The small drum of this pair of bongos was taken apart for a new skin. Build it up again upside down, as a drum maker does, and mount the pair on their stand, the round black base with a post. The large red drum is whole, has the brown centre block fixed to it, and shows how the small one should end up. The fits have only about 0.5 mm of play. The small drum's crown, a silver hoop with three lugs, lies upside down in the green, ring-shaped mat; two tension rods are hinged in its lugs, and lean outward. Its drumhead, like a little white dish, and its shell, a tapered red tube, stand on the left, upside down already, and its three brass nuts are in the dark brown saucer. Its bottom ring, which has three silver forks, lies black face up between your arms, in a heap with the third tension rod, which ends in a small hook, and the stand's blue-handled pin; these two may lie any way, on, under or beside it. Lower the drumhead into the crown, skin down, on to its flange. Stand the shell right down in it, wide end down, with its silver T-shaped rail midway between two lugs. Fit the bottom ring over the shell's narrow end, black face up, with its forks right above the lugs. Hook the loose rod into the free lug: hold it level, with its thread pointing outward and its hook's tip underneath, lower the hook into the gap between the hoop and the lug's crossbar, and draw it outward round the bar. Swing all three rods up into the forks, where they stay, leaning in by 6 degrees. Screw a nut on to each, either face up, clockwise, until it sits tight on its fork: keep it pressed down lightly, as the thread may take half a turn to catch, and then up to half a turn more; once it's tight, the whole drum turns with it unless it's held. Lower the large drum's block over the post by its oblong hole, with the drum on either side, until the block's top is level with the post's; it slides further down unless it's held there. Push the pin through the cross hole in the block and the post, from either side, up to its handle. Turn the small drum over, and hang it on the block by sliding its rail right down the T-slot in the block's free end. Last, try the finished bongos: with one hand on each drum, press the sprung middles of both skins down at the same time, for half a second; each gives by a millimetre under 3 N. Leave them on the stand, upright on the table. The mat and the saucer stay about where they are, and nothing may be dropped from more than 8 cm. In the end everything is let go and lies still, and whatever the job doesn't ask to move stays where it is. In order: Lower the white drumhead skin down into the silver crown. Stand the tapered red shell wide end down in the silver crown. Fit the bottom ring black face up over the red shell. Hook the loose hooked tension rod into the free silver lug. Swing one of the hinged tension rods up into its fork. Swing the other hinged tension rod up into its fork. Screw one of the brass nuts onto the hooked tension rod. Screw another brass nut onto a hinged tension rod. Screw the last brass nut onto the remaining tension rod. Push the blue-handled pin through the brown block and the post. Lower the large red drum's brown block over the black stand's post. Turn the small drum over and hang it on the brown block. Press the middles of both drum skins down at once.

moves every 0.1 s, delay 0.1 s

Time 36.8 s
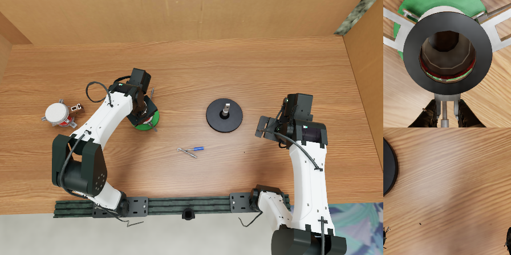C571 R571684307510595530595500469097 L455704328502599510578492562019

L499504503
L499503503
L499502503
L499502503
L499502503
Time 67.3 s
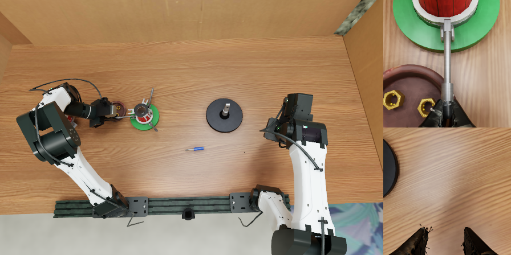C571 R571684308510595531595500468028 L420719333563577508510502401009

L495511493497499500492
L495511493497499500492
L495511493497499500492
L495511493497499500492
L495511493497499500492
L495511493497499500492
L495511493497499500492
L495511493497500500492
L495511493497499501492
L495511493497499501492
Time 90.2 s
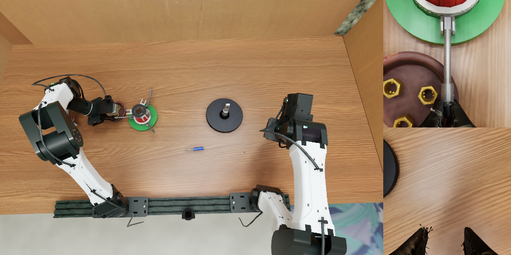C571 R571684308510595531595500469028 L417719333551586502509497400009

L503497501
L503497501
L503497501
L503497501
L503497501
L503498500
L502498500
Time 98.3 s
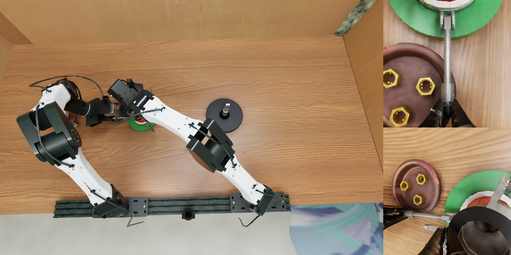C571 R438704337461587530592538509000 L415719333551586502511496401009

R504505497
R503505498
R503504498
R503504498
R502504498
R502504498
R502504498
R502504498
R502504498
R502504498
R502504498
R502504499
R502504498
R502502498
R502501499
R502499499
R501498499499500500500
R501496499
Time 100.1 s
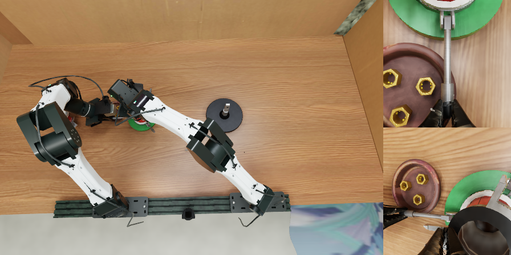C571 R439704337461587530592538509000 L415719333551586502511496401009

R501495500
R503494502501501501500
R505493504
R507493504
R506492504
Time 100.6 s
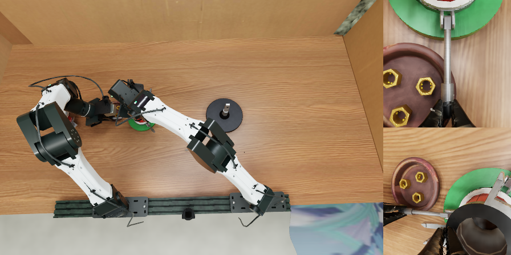C571 R439704336461587530592538509000 L415719333551586502511496401009

R504492503
R502492504
R501492505
R501492506503501502500
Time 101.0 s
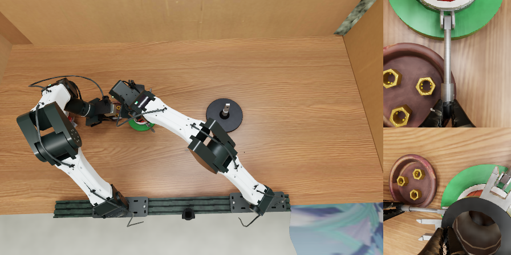C571 R440704336462588529592537509000 L415719333551586502511496401009

R501492506503501502500
R501492506
R500492505
R500493505
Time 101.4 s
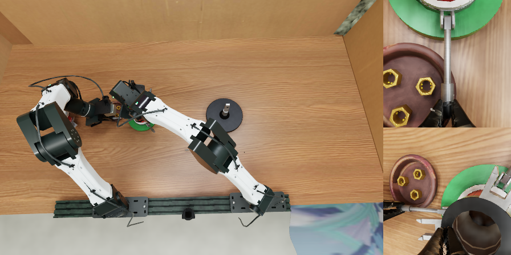C571 R441704336461587529592538509000 L415719333551586502511496401009

R500493505
R501493504
R501494504
R501494504
R501494504
R500494504
R500494504
R500494504
R500494503
R499494503
R497495501
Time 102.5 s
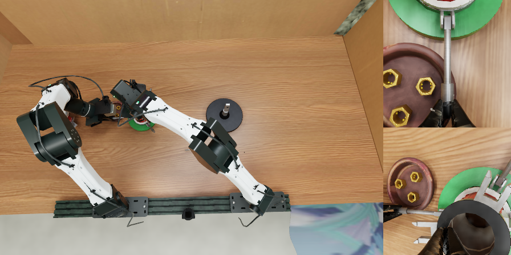C571 R442704337463588531593537508000 L415719333551586502511496401009

R495494498
R494494497
R494494497
R492494497499498503500
R491493497499497504500
R491495497499497504500
R492497497499498503500
R492499497499498502500
R493500498
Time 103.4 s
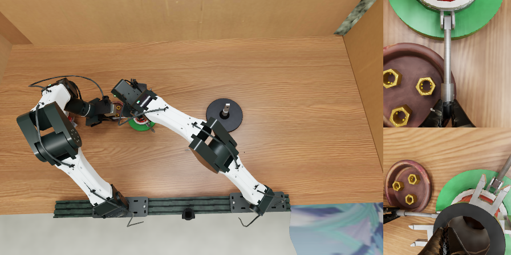C571 R442704337463587531593537508000 L415719333551586502511496401009

R493502498
R493503498
R493503498
R494504498
R494504497
R494504497
R495504497
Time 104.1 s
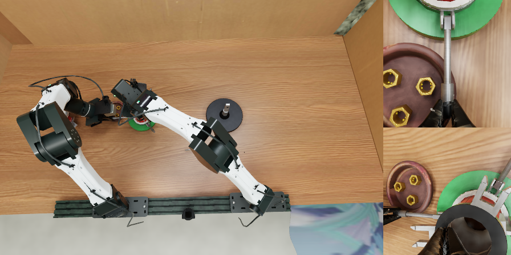C571 R441704337462587531592537508000 L415719333551586502511496401009

R496504498
R497505498
R498505499
R499505500
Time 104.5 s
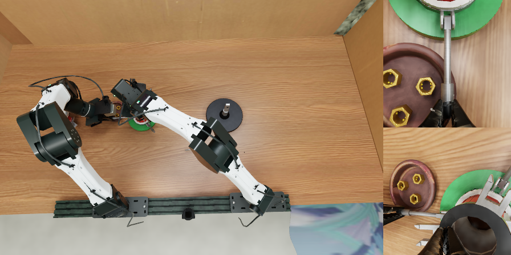C571 R441704337460587530592539509000 L415719333551586502511496401009

R500505500
R500505500
R500505500
R500504500
R500503500
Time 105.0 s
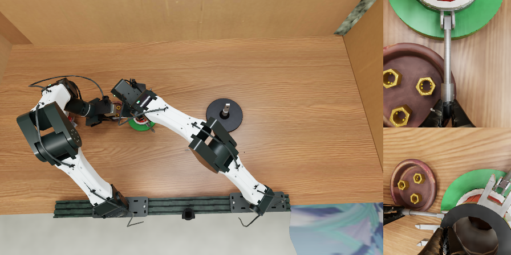C571 R440704337460587530592539509000 L415719333551586502511496401009

R500503500
R500503500
R500503500
R501503500
R501503499
R501503499
R501503499
R501503499
R501503499
R501504499499500499509 L500500500500500500509
R501505499
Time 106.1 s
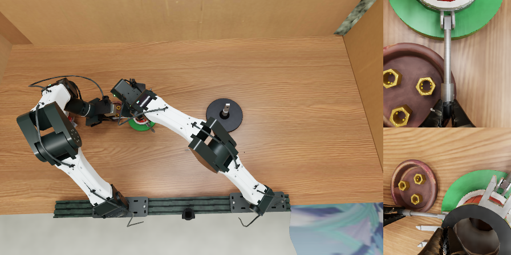C571 R440704337460587530592539509000 L415719333551586502511496401009

R501505499
R501506499
R501506499 L500498500
R501506499 L500496500501500500500
R501506499 L500494501
R501506499 L501493501
R501506499 L501492501
R502506499 L500491501
R502505499 L500490501
R502505499 L500489501502499500500
R502505499 L500489501
R502505499 L501490501
R502505499 L501490501
R502505499 L501489501
R502505499 L501490501
R502505499 L501490501
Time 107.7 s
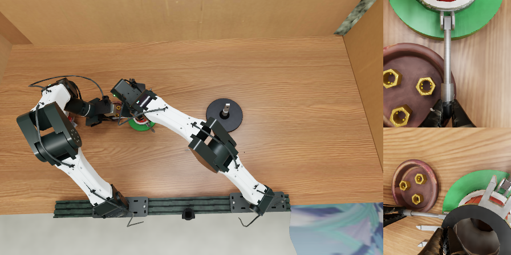C571 R440704337460586530591540509000 L415719333551586502511496401010

R502505499 L501492501
R502505499 L501496501
R502505499
R502505499
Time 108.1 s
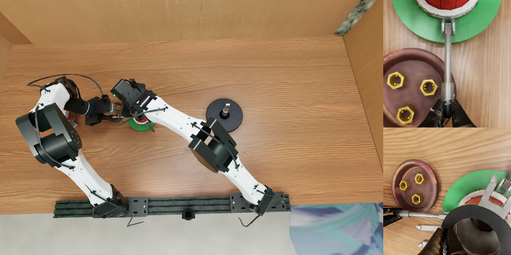C571 R440704337460586530591540509000 L416716333551586504511498401010

R502505499
R502505499
R502505499
R502505499
R502505499
R502505499
R502505499
R502505499
R501501499499500499490 L500501499500500500490
R501498499
R500491500501500501500 L500501498499500500491
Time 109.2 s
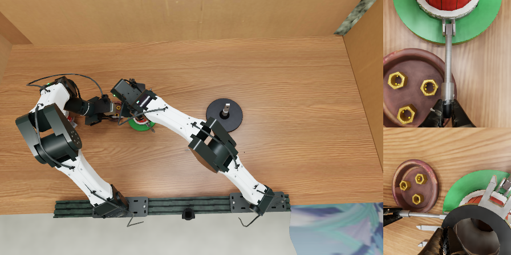C571 R440704337459586530591540509000 L416716333551586504511498401009

R500485500 L500501498499500500491
R513476498503501502500 L500501499500500500492
R524465496504502502500
R548464489503505499500
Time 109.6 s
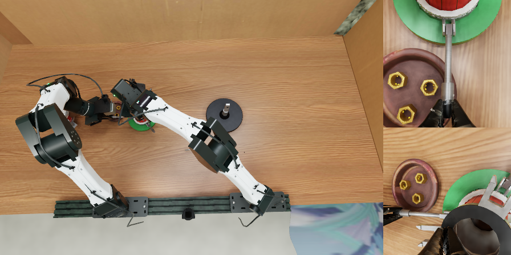C571 R442704335461587529592539509000 L416716333551586504511498401009

R564461487503507498500
R575455490505508498500
R580453490505509497500 L498503498
R580458491506509496500 L498503498
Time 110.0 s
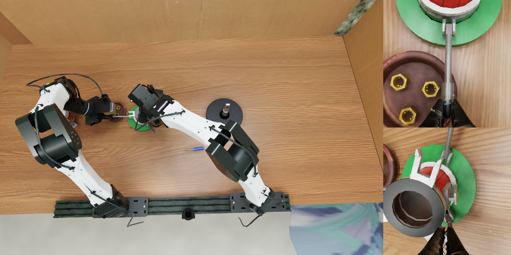C571 R466704328472592526596529501000 L416716333552585505511499401009

R575453493508509498500 L498503499
R574450494509509499500 L499503499
R574451495510508500500 L499502499
R575455494510508499500 L499502499
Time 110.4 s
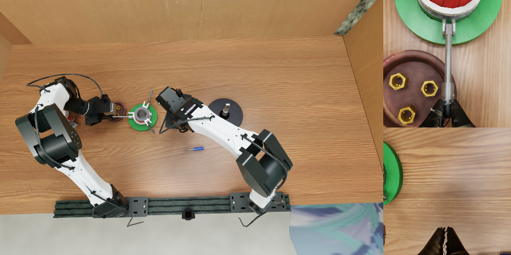C571 R492700322482595526598520492000 L416716333552586505511498401009

R576459493509507497500 L499502499
R575462492509507497500 L499502499
R575464492510507497500 L499502499
R576466490510506496500 L499502499
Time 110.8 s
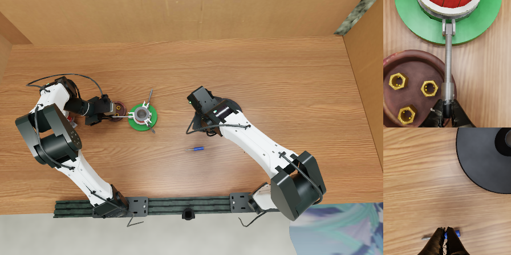C571 R517695317491596525598513483000 L416716333552586505511498401009

R576468490510506495500 L499502499
R576470489509505494500 L499502499
R575472489509504494500 L499502499
R571473489509503493500 L499502499
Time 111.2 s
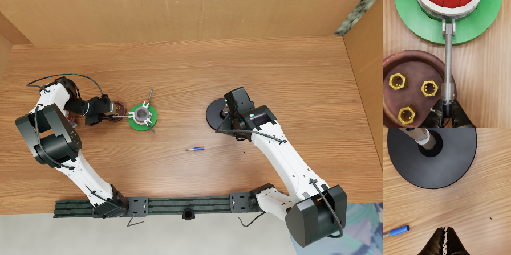C571 R543691312500597524596507472000 L416716333551586505511498401009

R566475489509501493500 L499502499
R556477490508500493500 L499502499
R547479490508499494500
R535480492508498495500
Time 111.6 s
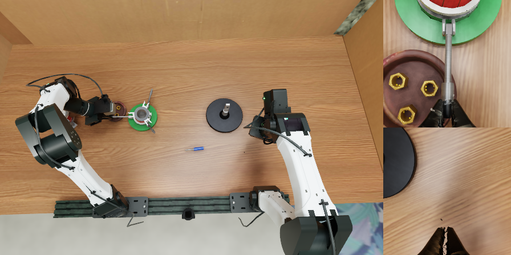C571 R564688309507597524594501466000 L416716333551586505511498401009

R528481494508497495500
R516482497508497496500
R507483499508497498500
R502483500509498499500
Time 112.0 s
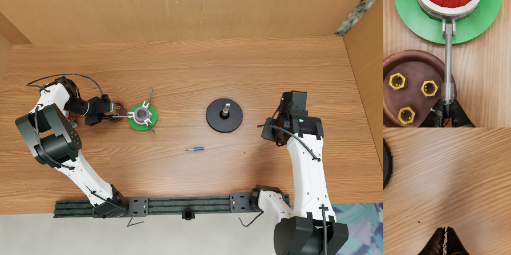C571 R571688307510597523595498468000 L416716333551586505511498401009

R501483500509499499500
R501483500509500499500
R501483500509501499500
R501485501508501499500
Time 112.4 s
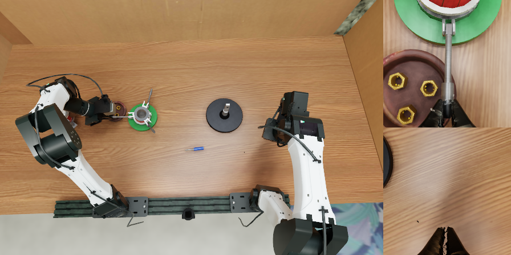C571 R571686307510596526595499469000 L416716333552586504511498401009

R501490501505501500500
R501494501
R500496501
R500497501
